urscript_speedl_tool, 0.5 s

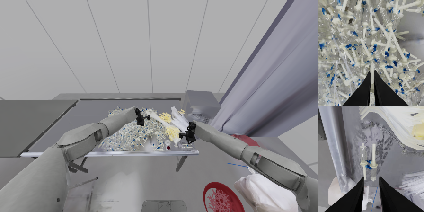R 281 814 395, -3 99 -17, -1 17 99, 26. L -166 765 548, 20 98 3, 18 0 -98, 6. Base. Camera 877, 0 67 74, 100 0 0

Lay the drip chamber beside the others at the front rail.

speedl(in_tool([0.083, -0.032, -0.075, -0.16, 0.60, 0.07]), a=5) # right
rq_move(177) # right
speedl(in_tool([0.020, 0.028, -0.097, 0.10, 0.52, -0.06]), a=5) # left
rq_move(255) # left
set_base([0.000, 0.000, 0.000])
